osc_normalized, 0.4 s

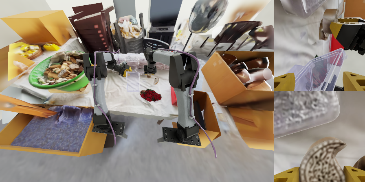R 478 -23 78, 35 4 -93, 6 -100 -2, 41. L 448 154 108, 6 -90 -42, 2 -42 91, 48. Camera -77 4 569, 57 11 -81, 12 -99 -5

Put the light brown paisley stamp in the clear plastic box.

[-0.281, 0.195, 0.117, 0.071, -0.006, -0.025, 0.34, 0.000, 0.000, 0.000, 0.000, 0.000, 0.000, -0.04]
